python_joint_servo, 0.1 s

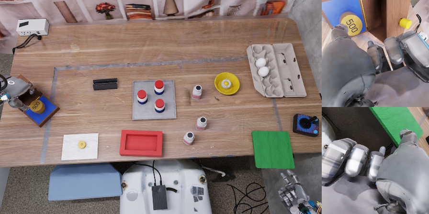R joints -109 -2 54 -115 79 -57 -5, 193 -490 9, 93 37 -7, 7 0 100, 45, tips -54 -136 233, -51 -192 233, -19 -137 131, 1 -142 128, 18 -151 119. L joints 43 68 2 -71 44 -46 -24, 529 544 126, 2 34 -94, 100 -7 0, 55, tips -84 132 223, -85 199 223, -42 139 132, -21 145 131, -2 149 119. Camera 102 24 1036, 37 -2 -93, -6 -100 0
right.servo_j([-1.897, -0.029, 0.949, -2.010, 1.370, -0.998, -0.088])
right.gripper.move(0.045)
right.move_thumb(-0.054, -0.136, 0.233)
right.move_index(-0.051, -0.192, 0.233)
right.move_middle(-0.019, -0.137, 0.131)
right.move_ring(0.001, -0.142, 0.128)
right.move_little(0.018, -0.151, 0.119)
left.servo_j([0.757, 1.192, 0.037, -1.245, 0.768, -0.798, -0.413])
left.gripper.move(0.055)
left.move_thumb(-0.084, 0.132, 0.223)
left.move_index(-0.085, 0.199, 0.223)
left.move_middle(-0.042, 0.139, 0.132)
left.move_ring(-0.021, 0.145, 0.131)
left.move_little(-0.002, 0.149, 0.119)

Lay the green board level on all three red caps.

right.servo_j([-1.836, 0.075, 0.940, -2.085, 1.438, -0.971, -0.275])
right.gripper.move(0.043)
right.move_thumb(-0.054, -0.135, 0.233)
right.move_index(-0.051, -0.191, 0.233)
left.gripper.move(0.058)
left.move_index(-0.084, 0.199, 0.223)
